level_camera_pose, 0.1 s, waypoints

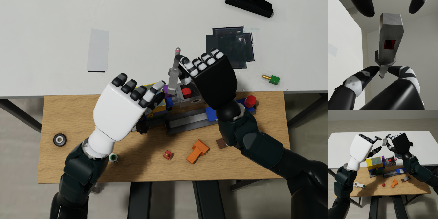R 23 675 319, -76 6 65, 14 -96 25, 11, tips 6 79 186, 23 114 184, 7 87 132, -14 98 127, -34 112 121. L -4 643 239, 81 15 56, 1 -97 24, 31, tips 10 100 184, 1 138 195, 15 94 146, 37 102 140, 57 114 131. Camera 1017, 0 96 29, 100 0 0
R506669330424506565514404525011t500500500i500500500m500500500r500500500l500500500 L499661310581515556501403524031t500500500i500500500m500500500r500500500l500500500

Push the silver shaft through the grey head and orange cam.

R506668330424505565514404524000 L501662311581515556501403524037
